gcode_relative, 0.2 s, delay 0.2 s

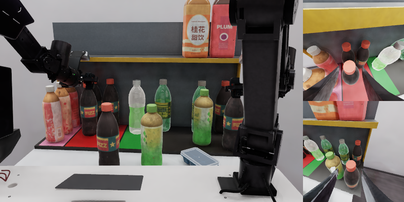R 323 -358 229, 94 21 -28, 22 -98 0, 54. L 439 173 212, 87 -23 -43, -26 -97 0, 54. Camera -465 -119 404, 96 5 -27, 5 -100 0

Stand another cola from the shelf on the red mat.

T1 G91 G1 X7.9 Y1.7 Z-5.1 A0.1 B0.0 C0.1 S12.2
T2 G91 G1 X-41.1 Y-9.2 Z5.0 A-0.1 B-1.3 C-1.4 S55.3
